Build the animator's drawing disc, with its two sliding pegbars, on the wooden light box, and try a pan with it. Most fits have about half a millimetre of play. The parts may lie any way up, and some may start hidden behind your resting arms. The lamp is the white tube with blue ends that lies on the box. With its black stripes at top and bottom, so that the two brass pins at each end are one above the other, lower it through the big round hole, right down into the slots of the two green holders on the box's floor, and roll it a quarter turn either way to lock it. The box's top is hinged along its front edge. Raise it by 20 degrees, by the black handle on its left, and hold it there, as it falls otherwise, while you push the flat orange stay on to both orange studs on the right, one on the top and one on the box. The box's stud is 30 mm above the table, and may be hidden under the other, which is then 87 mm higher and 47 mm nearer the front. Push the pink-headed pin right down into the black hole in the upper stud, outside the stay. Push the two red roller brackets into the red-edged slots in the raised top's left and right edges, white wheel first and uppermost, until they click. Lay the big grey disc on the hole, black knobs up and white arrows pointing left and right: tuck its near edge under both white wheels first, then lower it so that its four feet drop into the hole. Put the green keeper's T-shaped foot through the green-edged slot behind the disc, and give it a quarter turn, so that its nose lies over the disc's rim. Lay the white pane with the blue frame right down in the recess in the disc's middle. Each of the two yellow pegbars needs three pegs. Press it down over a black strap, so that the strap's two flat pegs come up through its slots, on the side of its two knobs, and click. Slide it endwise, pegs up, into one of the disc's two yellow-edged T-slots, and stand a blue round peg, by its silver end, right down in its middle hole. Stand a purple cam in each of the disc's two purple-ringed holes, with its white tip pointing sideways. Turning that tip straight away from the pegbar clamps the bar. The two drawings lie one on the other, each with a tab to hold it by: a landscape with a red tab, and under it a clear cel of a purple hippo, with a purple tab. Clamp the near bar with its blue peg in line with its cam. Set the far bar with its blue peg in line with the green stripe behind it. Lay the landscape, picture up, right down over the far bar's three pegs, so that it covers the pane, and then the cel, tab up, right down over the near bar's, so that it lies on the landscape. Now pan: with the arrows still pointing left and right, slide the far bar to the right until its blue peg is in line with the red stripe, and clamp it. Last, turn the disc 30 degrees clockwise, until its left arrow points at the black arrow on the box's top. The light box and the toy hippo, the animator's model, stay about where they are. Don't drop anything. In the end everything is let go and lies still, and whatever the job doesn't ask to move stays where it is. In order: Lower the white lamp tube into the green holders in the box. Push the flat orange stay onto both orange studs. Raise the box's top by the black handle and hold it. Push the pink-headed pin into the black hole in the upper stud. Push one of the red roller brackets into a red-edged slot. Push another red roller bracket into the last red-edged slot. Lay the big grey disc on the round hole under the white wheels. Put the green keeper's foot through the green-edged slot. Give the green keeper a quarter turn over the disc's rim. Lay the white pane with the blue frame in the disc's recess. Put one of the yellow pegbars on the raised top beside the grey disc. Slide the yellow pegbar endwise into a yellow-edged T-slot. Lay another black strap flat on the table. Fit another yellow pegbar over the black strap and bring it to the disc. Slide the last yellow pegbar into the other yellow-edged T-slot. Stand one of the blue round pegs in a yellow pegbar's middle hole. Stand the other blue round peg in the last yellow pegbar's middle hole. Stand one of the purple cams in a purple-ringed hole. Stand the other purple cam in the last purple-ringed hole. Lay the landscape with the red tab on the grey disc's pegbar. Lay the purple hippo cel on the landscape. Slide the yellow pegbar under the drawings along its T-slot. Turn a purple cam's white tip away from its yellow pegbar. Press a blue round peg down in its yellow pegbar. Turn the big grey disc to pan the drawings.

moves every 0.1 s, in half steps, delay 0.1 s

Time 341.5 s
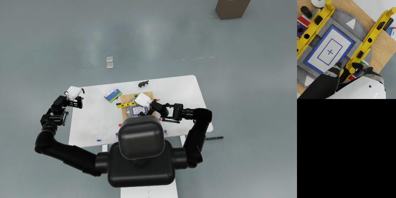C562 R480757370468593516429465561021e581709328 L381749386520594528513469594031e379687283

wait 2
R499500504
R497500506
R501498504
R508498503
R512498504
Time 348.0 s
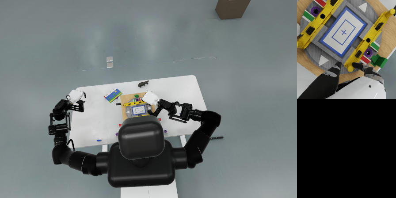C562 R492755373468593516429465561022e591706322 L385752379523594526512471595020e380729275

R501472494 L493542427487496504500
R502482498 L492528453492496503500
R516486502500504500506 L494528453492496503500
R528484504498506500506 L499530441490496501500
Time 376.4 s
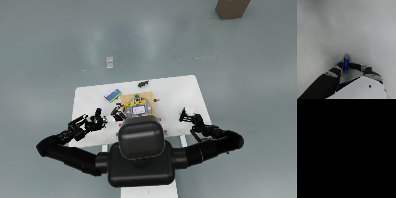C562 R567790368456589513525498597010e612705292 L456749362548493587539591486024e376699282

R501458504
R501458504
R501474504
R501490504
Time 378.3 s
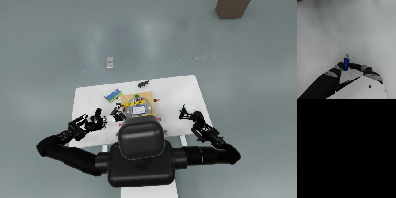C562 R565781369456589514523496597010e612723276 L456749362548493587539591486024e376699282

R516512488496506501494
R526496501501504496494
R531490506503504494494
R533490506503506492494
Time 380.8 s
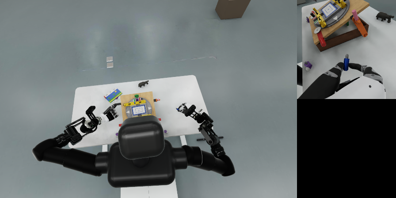C562 R555760365415551516527516595010e606734263 L441749367561481577495596527025e375697277

R477480493493504537494 L464502510523504527500
R477480493491504537494 L462504511520504529500
R479484493491506537494 L466502510520504529500
R477484493491506535494 L464502512522504529500
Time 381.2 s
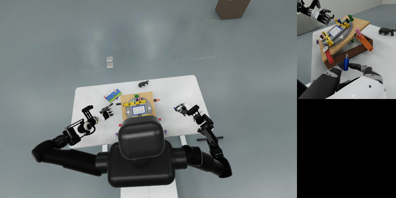C562 R550755363405527517524528593010e604737261 L434748369568482571477587544025e375697275

R479486493489508537494e489510491 L464502512520506529500
R478486495487506537494e491508491 L464502512520506529500
R479486493487506535494 L464500512520506531500
R478488495487506535494 L464504512518506531500
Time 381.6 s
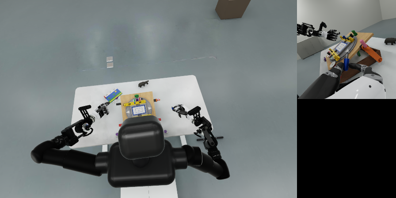C562 R545752362402502520519541589010e601740259 L428748371575487565462572559025e375696274

R477488493485504536494 L464502512518506531500
R478488495485506534494 L464500512518508531500
R478490495485506534494 L464500512518508531500
R477490493483504536494e493506493 L464498513518508533500
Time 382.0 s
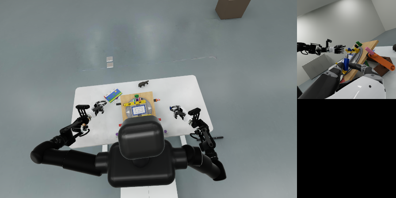C562 R541749361405479524509553584010e598744257 L421748373581496558452553570025e374696274

R479492493483504534494e497502494 L466500512516508532500
R480492495484504530494 L464498512516508532500
R478490495482504532494 L466498512516510532500
R479490493482504534494 L466498514514510532500
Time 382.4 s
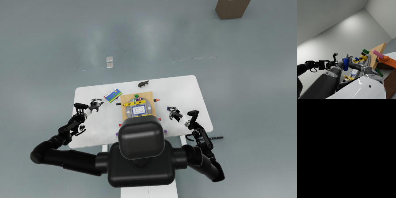C562 R536747360414460530497564577010e595745256 L415748375585510552447531579025e374696273

R477492493482504534494 L466498512514510532500
R477494493480502534494e495504495 L468498512514510534500
R477492493480502534494e500500498 L468500512512510534500
R480494495480502528494 L468498514510510534500e498506498
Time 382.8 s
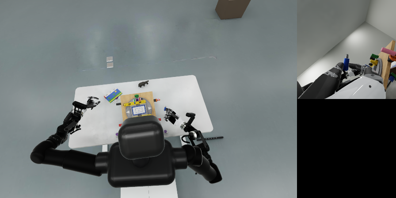C562 R531745358427444539480572567010e592748255 L409748377584526547449510586025e375695273

R478494495478502529494 L468498514510510534500e498508498
R477494493478500531494 L466502510510510532500
R475494493478500531494 L468502510508510533500
R475496493476502529494e492506497 L470498512508512533500
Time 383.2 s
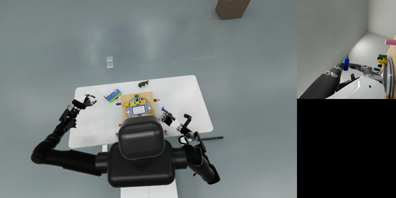C562 R526744357440436548464575555010e589750254 L403748379579544542457492590025e374696273

R475494493476500529494e494504497 L470496514508512533500
R477496493476500527494 L470496514508510535500
R475496493474500529494 L472496513508512535500
R473496492472498529494 L470496512506512535500
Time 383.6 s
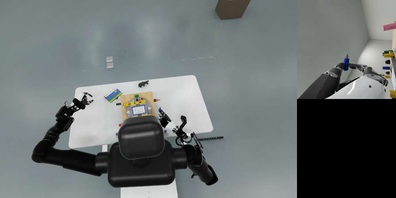C562 R521744355454435560448575542010e587751253 L397748381569561538469477592025e375696275

R473498492472498527494 L470496512504510535500
R473498492473498525494e484508498 L472496515504510533500
R471498492473498525494e486508500 L472496515504510535500
R471498492473498525494 L472496515502512534500
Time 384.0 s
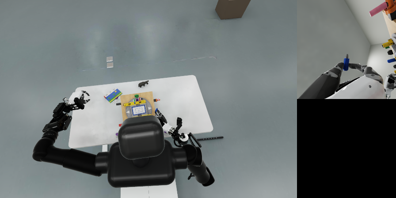C562 R515744353466441573434570526010e582754252 L391749382554577534484469594025e375695276

R471498492471498524494 L472494515502510534500
R471500492471496522494 L470496514502510534500
R469500492471496522494e491508511 L472496513502510534500
R469502494469496520494e496508518 L478496511501508526500
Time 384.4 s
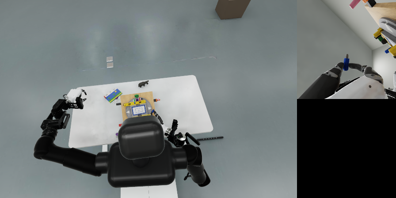C562 R508745351473453584422561509010e577756252 L385749384535589531501467594025e376694278

R471504494470494516494 L487494510500504518500
R467504492469492518494 L489496509500504514500
R467504492469494518494 L491496507500504512500
R467508494468494516494e517504541 L493498505499502510500
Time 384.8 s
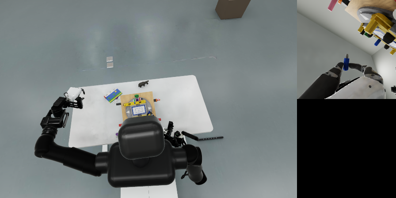C562 R502746349475471592414550492010e574759255 L382749385523593529509468594025e376693280

R467512492468492514494e528502550 L495498505499502508500
R469516494470490510494 L495498505
R467518494469490508494 L498498504
R465524493467490508494e502506547
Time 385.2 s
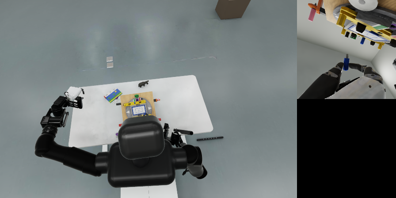C562 R494750347471492595410536476010e576760262 L381749386520594528511469594025e377693281

R465528493467490508494
R476534499473492503494
R480530499482494502494e517494537
R486526502486496502494e529488538
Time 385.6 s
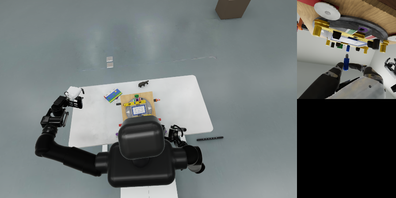C562 R488756345465512593410524463010e575761269 L381749386520594529512469594025e377693281

R495522505492498499494
R498518504
R499516504e527486524
R499516504e537482529
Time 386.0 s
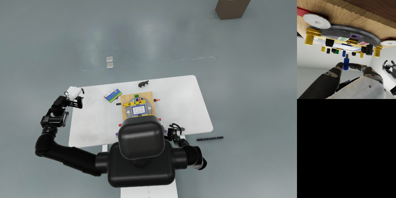C562 R486759345464517592410520461010e578760274 L381749386519594529512469594025e377693281

R507516509
R503514506
R501514506e523484523
R499514504e528480530
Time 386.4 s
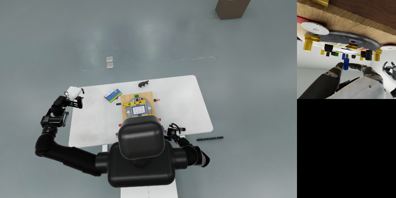C562 R486762346464517592410520461010e582757277 L381749386519594529512469594025e377693281

R507510509
R504506502
hold
hold
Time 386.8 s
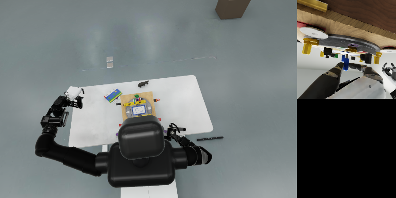C562 R486763347464517592411521461010e585755280 L381749386519594529512469594025e377693281

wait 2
R502502500
R504502501
R504504502
R502508502e516488518
R501512504e516486520
R503508508
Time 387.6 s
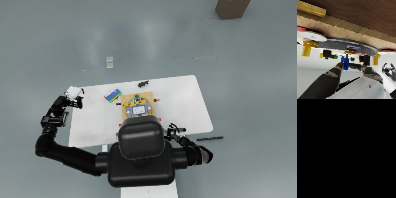C562 R486764346464517592411521460010e587754282 L381749386519594529512469594025e377693281

R501510506
R501510504
R499508504
R498506502e507494511
